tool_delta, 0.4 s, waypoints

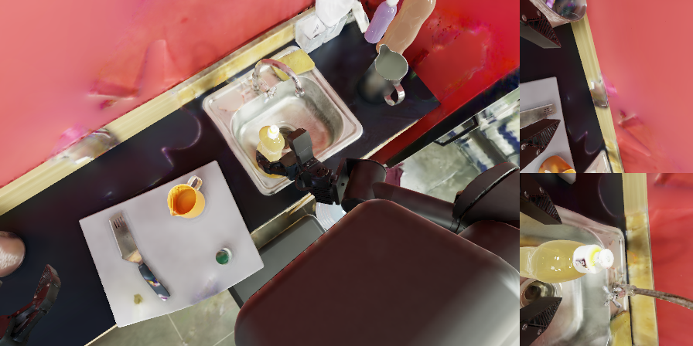R 32 853 288, -48 59 64, 83 7 56, 103. L -470 635 -52, -16 57 81, 98 -2 20, 103. Camera 885, 0 98 22, 100 0 0

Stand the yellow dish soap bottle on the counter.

R500500508500500500499
